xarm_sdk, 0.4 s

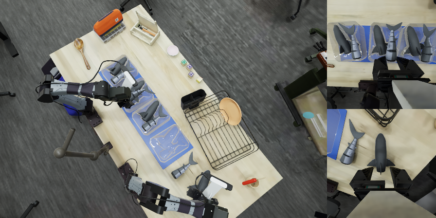R 281 -521 60, 22 13 -97, 50 -87 0, 75. L 242 149 111, 40 3 -92, 0 -100 -4, 47. Camera 180 -306 1258, 16 24 -96, 82 -57 0
right.set_servo_cartesian([280.8, -520.9, 59.5, -179.7, -15.2, 29.8])
right.set_gripper_position(690)
left.set_servo_cartesian([242.1, 148.8, 110.8, -177.8, -23.5, -0.6])
left.set_gripper_position(428)

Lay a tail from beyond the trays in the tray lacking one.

right.set_servo_cartesian([284.0, -517.8, 45.6, -179.8, -14.9, 30.3])
right.set_gripper_position(698)
left.set_servo_cartesian([222.1, 144.8, 69.4, -179.5, -16.6, -0.3])
left.set_gripper_position(27)
